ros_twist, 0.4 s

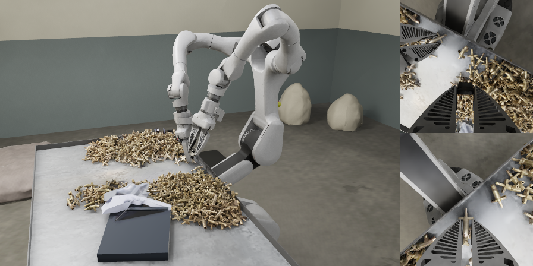R 395 7 27, -12 12 -99, 66 75 1, 20. L 428 157 135, 34 -5 -94, -41 89 -19, 36. Camera 963 1684 804, -32 -88 -34, -94 35 0

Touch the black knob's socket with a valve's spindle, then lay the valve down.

right_twist: {linear: {x: 0.000, y: -0.001, z: 0.001}, angular: {x: 0.01, y: 0.00, z: 0.01}}
right_gripper: {position: 0.000}
left_twist: {linear: {x: 0.000, y: 0.000, z: 0.000}, angular: {x: 0.00, y: 0.00, z: 0.00}}
left_gripper: {position: 0.000}
